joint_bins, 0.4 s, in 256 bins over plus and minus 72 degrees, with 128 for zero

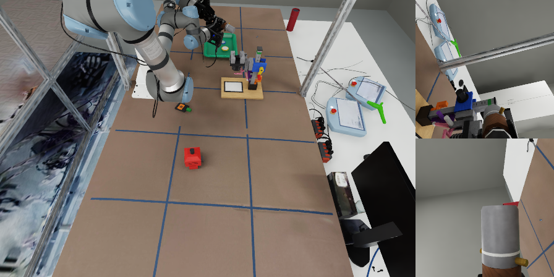R joints 16 -30 95 -213 292 -69, 427 201 332, 56 83 -10, -16 -1 -99, 37. L joints -10 -89 -116 -182 -43 -95, 394 226 338, 82 -56 -14, -3 -28 96, 30. Camera 410 -1103 1005, -3 57 -82, 100 6 1

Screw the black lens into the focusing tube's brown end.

128 128 128 128 128 128 0 128 128 128 128 129 140 1
